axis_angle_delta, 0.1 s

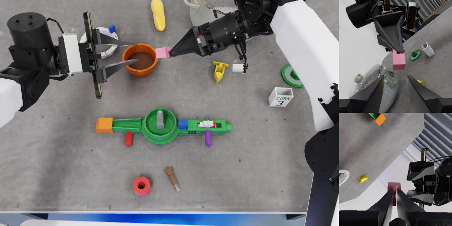R 388 -7 247, -12 87 -47, -67 28 68, 4. L 379 81 250, 27 -96 -11, -73 -12 -67, 28. Camera 4 -1 706, 46 0 -89, 3 -100 2

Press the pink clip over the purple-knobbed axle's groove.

right position: 0.1 0.5 0.6; rotation: 1.00 -0.01 0.01 1.9; gripper: 0.0
left position: 0.0 0.0 0.0; gripper: 2.9
